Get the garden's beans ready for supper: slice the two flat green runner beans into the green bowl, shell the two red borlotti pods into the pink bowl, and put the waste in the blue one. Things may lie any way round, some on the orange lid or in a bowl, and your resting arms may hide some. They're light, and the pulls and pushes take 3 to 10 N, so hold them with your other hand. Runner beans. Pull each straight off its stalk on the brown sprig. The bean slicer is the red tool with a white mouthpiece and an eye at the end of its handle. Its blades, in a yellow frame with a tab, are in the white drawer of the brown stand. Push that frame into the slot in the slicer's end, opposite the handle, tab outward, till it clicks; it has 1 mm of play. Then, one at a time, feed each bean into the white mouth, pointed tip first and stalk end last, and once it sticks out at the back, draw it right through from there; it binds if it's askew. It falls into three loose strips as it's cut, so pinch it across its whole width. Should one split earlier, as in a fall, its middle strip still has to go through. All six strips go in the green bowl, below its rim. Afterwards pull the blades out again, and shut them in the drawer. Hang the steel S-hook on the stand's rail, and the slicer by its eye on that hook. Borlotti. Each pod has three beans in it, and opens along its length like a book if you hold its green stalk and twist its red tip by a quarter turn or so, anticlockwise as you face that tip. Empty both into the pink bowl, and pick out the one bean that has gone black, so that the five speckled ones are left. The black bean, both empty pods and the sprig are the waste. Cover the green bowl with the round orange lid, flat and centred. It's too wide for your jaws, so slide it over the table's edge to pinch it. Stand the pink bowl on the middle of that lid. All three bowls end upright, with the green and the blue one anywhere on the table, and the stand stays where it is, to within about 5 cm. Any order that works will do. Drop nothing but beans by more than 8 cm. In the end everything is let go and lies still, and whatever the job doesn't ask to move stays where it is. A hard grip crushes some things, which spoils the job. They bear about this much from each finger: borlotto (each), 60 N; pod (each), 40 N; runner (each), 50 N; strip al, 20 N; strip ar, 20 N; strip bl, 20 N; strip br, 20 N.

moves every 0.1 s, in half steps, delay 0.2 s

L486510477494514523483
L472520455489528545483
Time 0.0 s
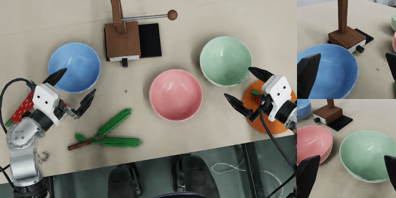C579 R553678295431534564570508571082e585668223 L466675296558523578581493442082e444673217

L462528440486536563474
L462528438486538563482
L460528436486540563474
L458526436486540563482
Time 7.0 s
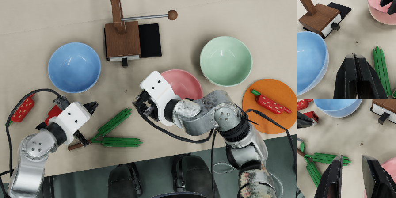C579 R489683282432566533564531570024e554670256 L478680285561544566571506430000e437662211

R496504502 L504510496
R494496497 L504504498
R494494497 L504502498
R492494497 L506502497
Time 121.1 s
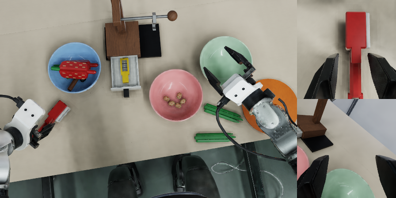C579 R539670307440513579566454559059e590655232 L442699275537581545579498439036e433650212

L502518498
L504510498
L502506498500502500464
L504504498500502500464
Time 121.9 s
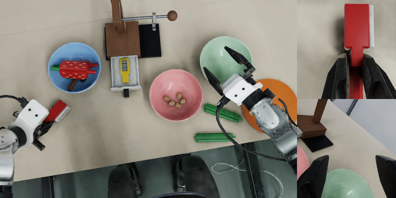C579 R539670307440513579566454559059e590655232 L441702275536582545579498438015e433652213

L502482496
L500460496
L502438500
L503424508
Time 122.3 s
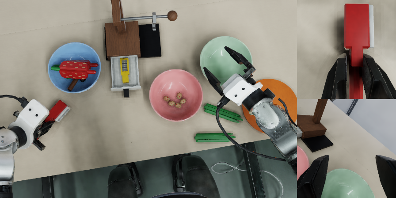C579 R539670307440513579566454559059e590655232 L441701274536583543579498439015e433651213

L503448506
L504472504
L504488504
L502490504
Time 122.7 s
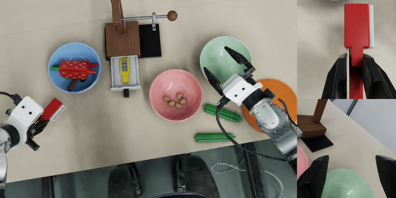C579 R539670307440513579566454559059e590655232 L441693275536583543579498439015e432646213

L502490504
L502490504
L500490504
L500494502
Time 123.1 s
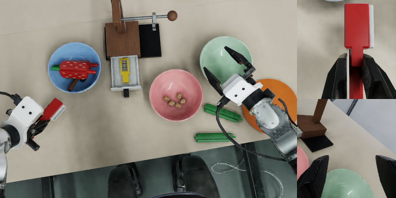C579 R539670307440513579566454559059e590655232 L442692275536582544579497439015e432646213

hold
hold
hold
hold
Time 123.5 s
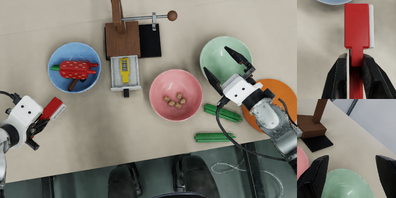C579 R539670307440513579566454559059e590655232 L442691275537582544579498439015e432646213

R468514499477510506489
R434528495455520512489
R407544489434526518482
R405560483426526515488
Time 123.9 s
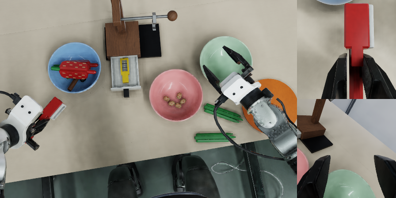C579 R535669308444517581572461558050e587657237 L442691275537582544579498439015e432646213

R406568479425530509483
R406568477427532503488
R408566475430536495493
R410560477435540490500
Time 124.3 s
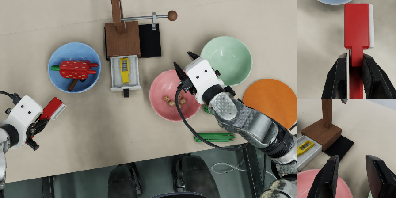C579 R516676307455542579585493552028e572663251 L442691275537582544579498439015e432646213

R408556477439544484500e341506539
R410552479442546480500e343486523
R411548483444548478500
R417542490448550477500
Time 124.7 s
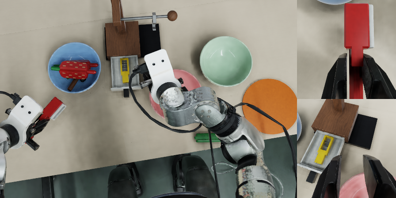C579 R498684303476571566595504529027e547664260 L442691275537582544579498439015e432646213

R449532491466534483500
R486522497485518488500
R504508502499506494500
R494496499
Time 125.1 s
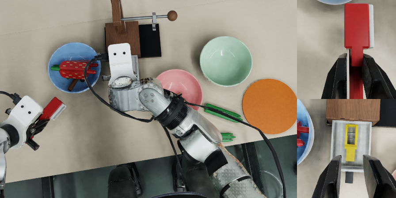C579 R488690301497587550600500506027e528657261 L442691275537582544579498439015e432646213

R494496499
R490490499504494498500
R492492499504496498500
R494494497
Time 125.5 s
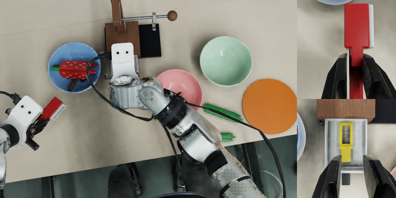C579 R488690302498587550600499505027e528657261 L442691275537582544579498439015e432646213

hold
hold
hold
hold
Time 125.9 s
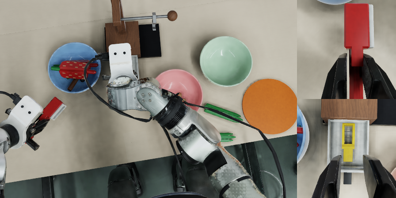C579 R487689301498586551600498507027e528656261 L442691275537582544579498439015e432646213

R498518500
R498536500
R500552500
R504558500
R504546500
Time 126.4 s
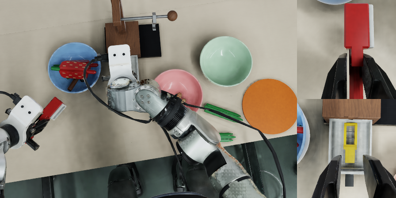C579 R487693301498586551600499507027e528657260 L442691275537582544579498439015e432646213

R504536502
R504522500
R504516498
R504510498498500500473
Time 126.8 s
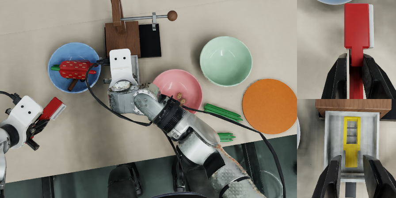C579 R487699302498586552600498507027e528659259 L442691275537582544579498439015e432646213

R504508498498500500473
R504508498498500500485
R504508498498500500485
R504508498498500500485
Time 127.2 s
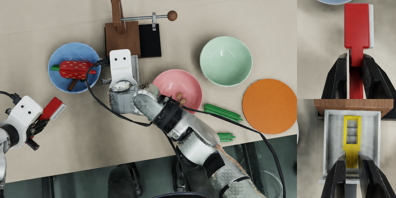C579 R486699302497586552600499507015e528659259 L442691275537582544579498439015e432646213

R503490494
R503472490
R503456488
R499444492
R498460496
R496474500
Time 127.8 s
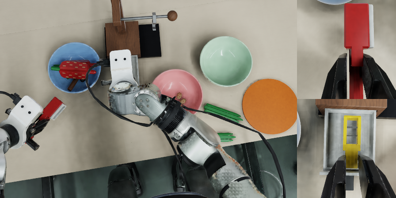C579 R487695300499586550600498507015e528659259 L442691275537582544579498439015e432646213

R498484504
R498486504
R496486504
R496488504
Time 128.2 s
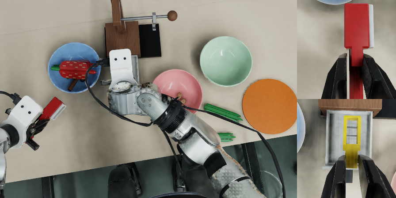C579 R487693299498587550600498507015e528659260 L442691275537582544579498439015e432646213

R498492504
R498496502
hold
hold
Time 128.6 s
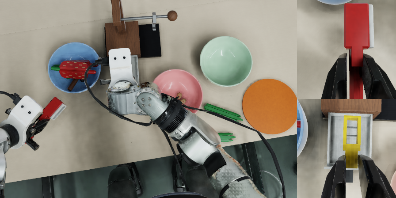C579 R487691300498586551600498507015e528659260 L442691275537582544579498439015e432646212

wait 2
R513486489508480517490 L530490499512526505490
R524474476519460534490 L562480500523552508490
R530460465526442547490 L584468502533572511490
R518448458529436553490 L588464505535576514490
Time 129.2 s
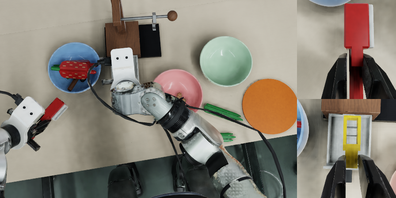C579 R491691299487584553599506514015e535662259 L446691274541580543571501430015e432645212

R525450452523434553490 L590468501535576514490
R535454447519432552490e598528464 L591470499535576515490
R552460439507430551490e602512460 L595474499534574517490
R571468435499432548490 L594474501536572520490
